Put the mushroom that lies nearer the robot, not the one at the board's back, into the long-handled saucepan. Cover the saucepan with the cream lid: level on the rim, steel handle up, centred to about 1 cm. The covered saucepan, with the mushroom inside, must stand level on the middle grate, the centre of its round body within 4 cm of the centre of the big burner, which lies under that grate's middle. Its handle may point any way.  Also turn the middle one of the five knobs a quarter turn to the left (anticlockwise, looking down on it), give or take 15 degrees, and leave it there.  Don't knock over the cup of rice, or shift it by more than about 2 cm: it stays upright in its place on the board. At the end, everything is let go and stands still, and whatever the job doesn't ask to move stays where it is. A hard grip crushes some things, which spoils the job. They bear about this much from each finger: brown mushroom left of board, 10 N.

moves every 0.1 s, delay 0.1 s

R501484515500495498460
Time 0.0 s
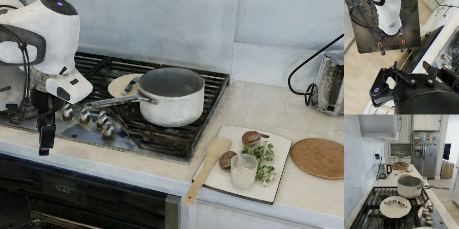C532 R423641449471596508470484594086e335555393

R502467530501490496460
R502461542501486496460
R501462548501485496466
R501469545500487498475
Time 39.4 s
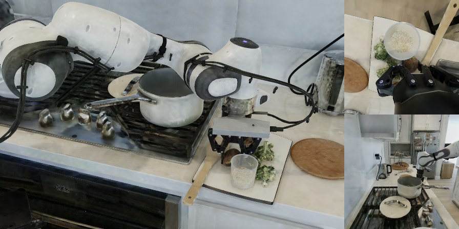C532 R540676477500600499401500512043e432579434

R499490500
R498492500
R497494499
R496496499
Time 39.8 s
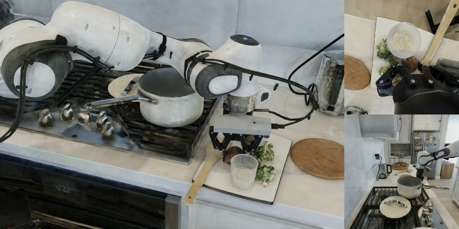C532 R541674477501600500401501512043e432578434

R496497499
R495497499
R496497499
R497497499
R498498500
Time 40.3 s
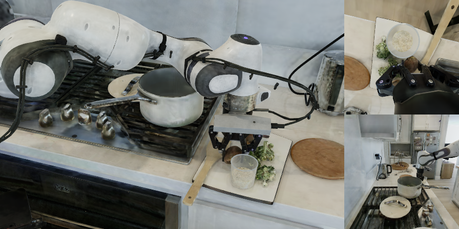C532 R540674477500600499401500512043e432578434

hold
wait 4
R499492503
R498483507
R498462507500502499500
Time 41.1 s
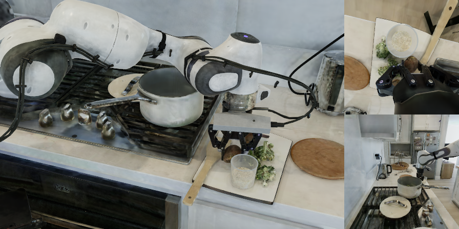C532 R540672477500600499401500512043e431577434

R498444506500505499500
R495433507500508499500
R491428509500510500500
R483434519501510500500
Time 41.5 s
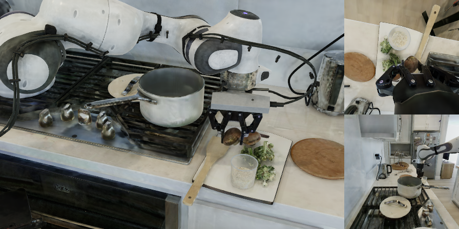C532 R538655479500600499402500518043e428574434

R476442529501511500500
R469452539501511500500
R464459545501511500500
R465470544501510500500
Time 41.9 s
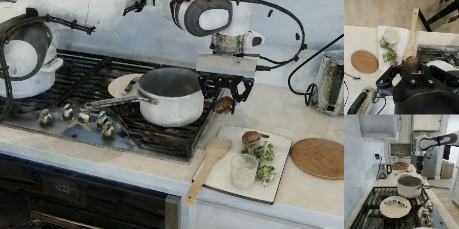C532 R532639488501600499404501528043e423569435

R467479540501509500500
R471486535501508501500
R471494533500508501500
R471499533500508501500
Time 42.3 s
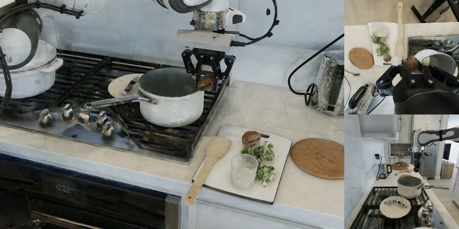C532 R521630502501600499407501537043e418566439

R469502535500507500500
R477503524500505500500
R476504524501505500500
R476504526501506500500
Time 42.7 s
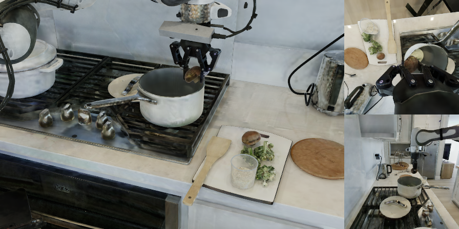C532 R513630511500600499410500543043e415565442

R474504529501506499500
R478504526501505499500
R480504524501504499500
R484504520501504498500
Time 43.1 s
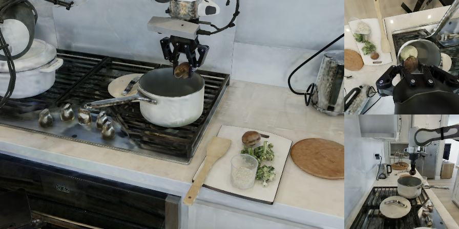C532 R505631520499600499412500548043e413565444

R487504518501503498500
R489503516501503498500
R492503513501502498500
R494503511501502498500
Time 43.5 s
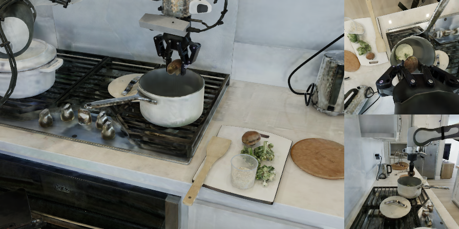C532 R501631525498600499414499551043e411565445

R496503509
R496503509
R496504509501501498500
R496504510
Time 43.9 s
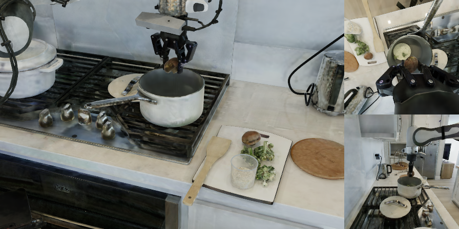C532 R499631527498600499415499552043e411565446

R497504508
R499504506
R501504504
R502504502
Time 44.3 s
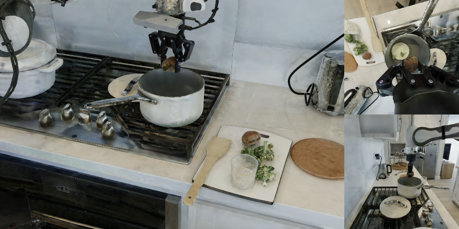C532 R498631528498600499415499553043e410565447

R503504502
R502503501
hold
hold
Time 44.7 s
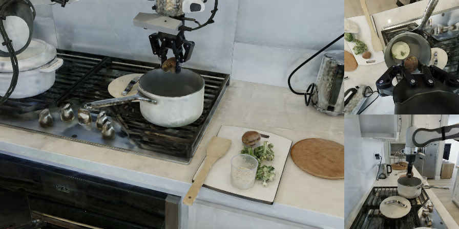C532 R498632529500600499415500553043e410564446

R500499498
hold
hold
hold
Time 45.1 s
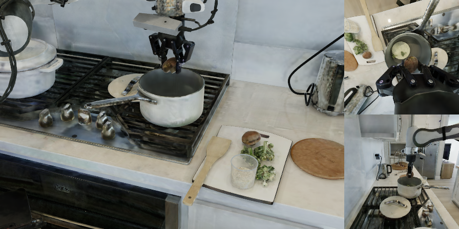C532 R498632529500600500415500553043e410564446

hold
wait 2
R493512495
R485523490
R484523489
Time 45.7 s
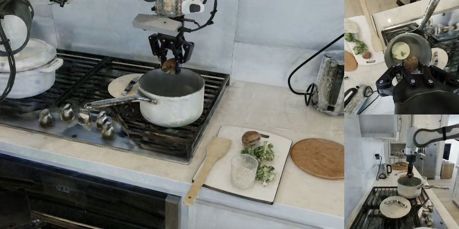C532 R498633529500600500415500553043e410563445

R486524490
R491524493
R495526495
R497529497
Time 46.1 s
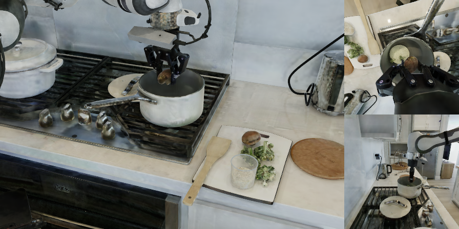C532 R494641527500600500415500552043e407561444

R499530498
R500530498
R501530499
R502528500
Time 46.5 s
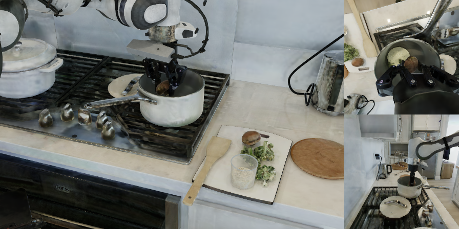C532 R493651526500600500415500552043e407561443

R503523501
R505520502
R505517502
R506515502
